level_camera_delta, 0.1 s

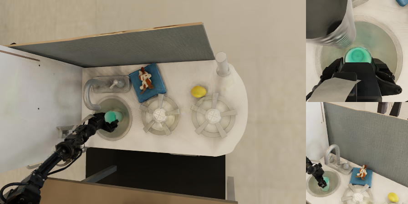R -406 725 -44, 14 95 29, 90 0 -43, 55. Camera 732, -31 95 2, 95 31 0

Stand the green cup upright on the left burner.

R502506503500502502501
